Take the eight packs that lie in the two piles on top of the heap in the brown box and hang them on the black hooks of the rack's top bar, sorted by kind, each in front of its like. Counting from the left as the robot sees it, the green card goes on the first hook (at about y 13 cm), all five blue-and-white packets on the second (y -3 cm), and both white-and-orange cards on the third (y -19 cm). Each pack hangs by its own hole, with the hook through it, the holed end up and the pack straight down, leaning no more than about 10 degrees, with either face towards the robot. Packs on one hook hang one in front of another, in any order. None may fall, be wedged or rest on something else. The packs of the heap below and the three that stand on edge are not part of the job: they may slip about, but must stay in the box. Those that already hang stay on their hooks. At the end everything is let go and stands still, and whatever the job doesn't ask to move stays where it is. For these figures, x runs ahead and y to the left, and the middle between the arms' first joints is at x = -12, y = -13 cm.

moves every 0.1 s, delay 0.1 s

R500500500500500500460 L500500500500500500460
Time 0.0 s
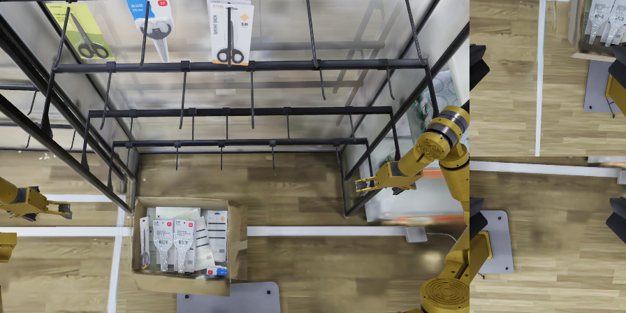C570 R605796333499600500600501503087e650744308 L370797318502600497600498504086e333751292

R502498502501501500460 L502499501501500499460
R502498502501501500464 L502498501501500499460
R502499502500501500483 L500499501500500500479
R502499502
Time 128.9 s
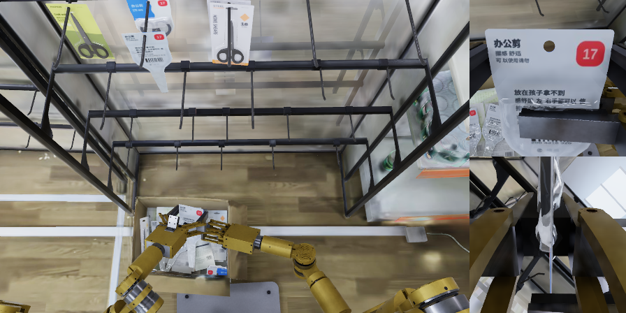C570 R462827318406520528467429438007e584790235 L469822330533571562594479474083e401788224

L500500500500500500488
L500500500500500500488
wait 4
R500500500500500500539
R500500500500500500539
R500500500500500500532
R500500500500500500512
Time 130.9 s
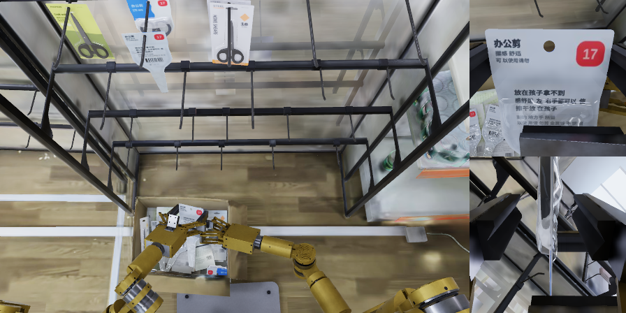C570 R462827318406520528467429438044e584790235 L468821331533571562594479473083e399789227

L489496510e479507529
L487495513
L488495512
L488495511e486503522
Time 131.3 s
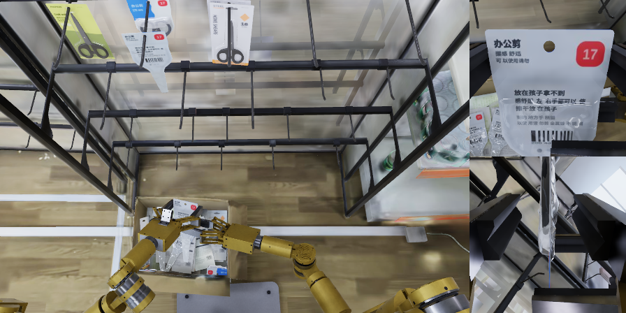C570 R462827318406520528467429438044e584790235 L463820335533571562594479474083e393791236

L489495510e484502524
L480483518505500502490
L473473524509499501490
L478464518514499500490
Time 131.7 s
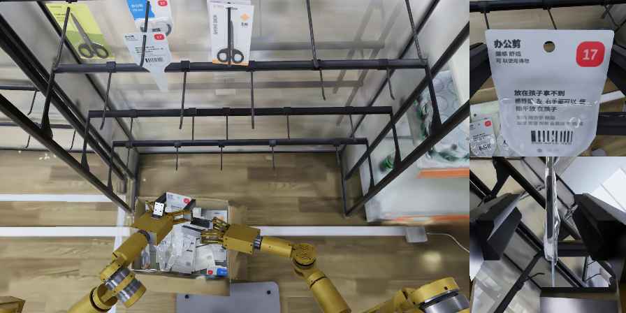C570 R462827318406520528467429438044e584790235 L457814341533567566594481472083e387791239

L485460511518499501490
L490463504518500502490
L490464503518500502490
L490463504518499501490
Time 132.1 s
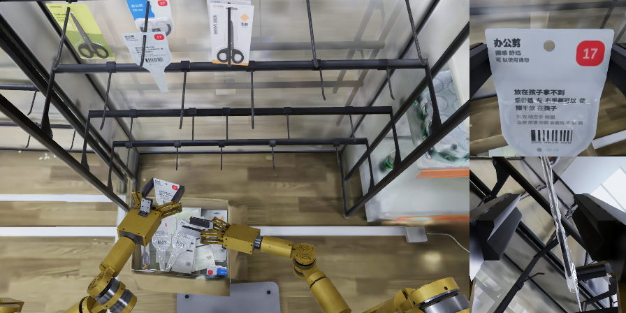C570 R462827318406520528467429438044e584790235 L452795347532546583595490470083e379791234

L490464503518499501490
L495461503517498502490
L498459504517497502490e502498486
L509453504517495500490e518500490
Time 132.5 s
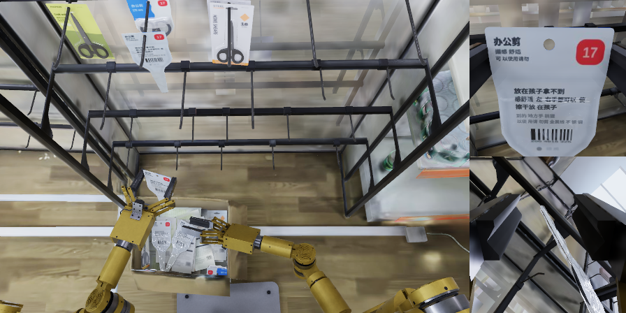C570 R462827318406520528467429438044e584790235 L450776349529521593596498471083e376790229

L514454503516493500490
L524450503514493499490
L528450503513492499490
L530448502513491497490
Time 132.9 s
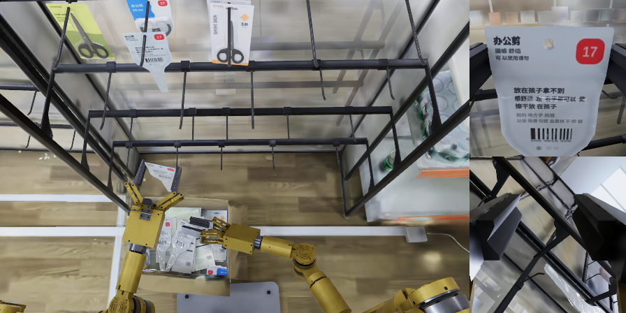C570 R462827318406520528467429438044e584790235 L458754350516498599599502484083e391790232

L530448502513491498490e544495537
L528447503511492498490e544491544
L527442505511493498490
L520442507503494498490
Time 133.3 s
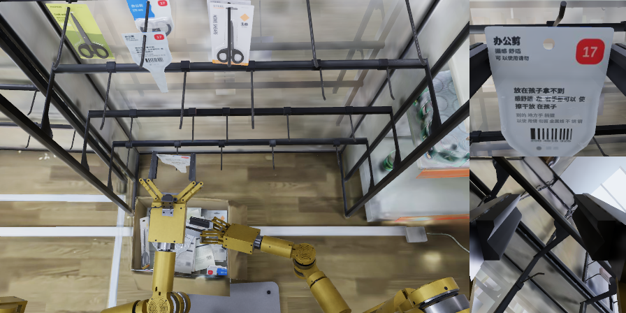C570 R462827318406520528467429438044e584790235 L468734352503485599600502497083e410783251

L514442510496495499490
L510437511490497497490e543422636
L507428512489498498490e537373648
L502419511490499500490e526346622
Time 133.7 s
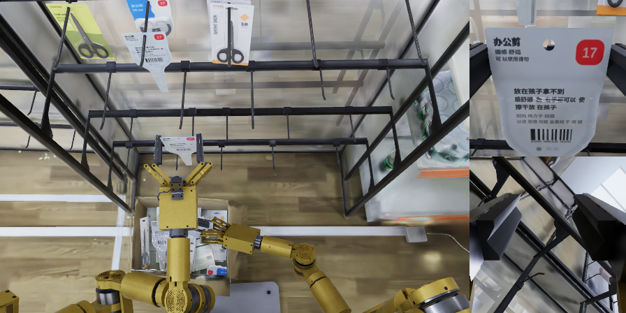C570 R462827318406520528467429438044e584790235 L471721357498501600600499502083e424761278

L494411509490498502490e515336587
L491429504496497502490e506384548
L487430500499498501490e500409524
L487434502498500500490
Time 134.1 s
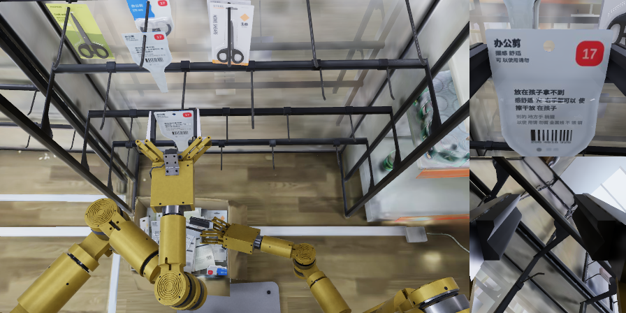C570 R462827318406520528467429438044e584790235 L468694360496513599600501504083e429716304

L485436502498500499490
L485439501498499499490
L485440501499499499490
L484439501499500499490
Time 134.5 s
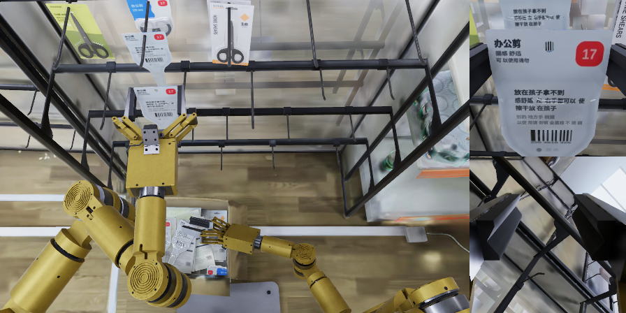C570 R462827318406520528467429438044e584790235 L463674361496517598600501504083e427697306

L491464500e489463497
L496486499e493483499
L498496500
hold
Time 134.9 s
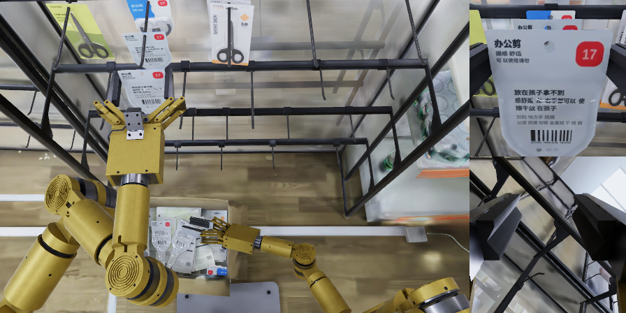C570 R462827318406520528467429438044e584790235 L461665361496518598600501504083e425686305

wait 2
L499500501
L499500502
L499500502
L499500502e489487502
L499500502e486483502
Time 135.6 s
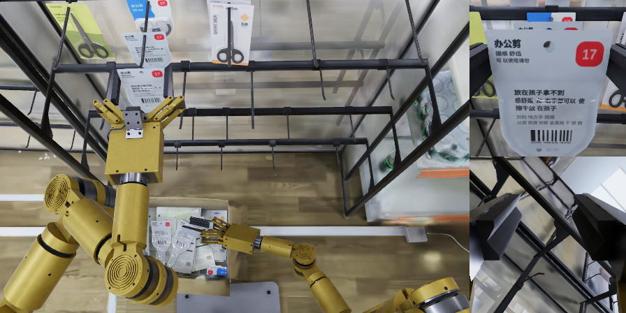C570 R462827318406520528467429438044e584790235 L461666362496519598600500504083e424685306

L495496503
L496497503
L498499502
L499500502e489486500
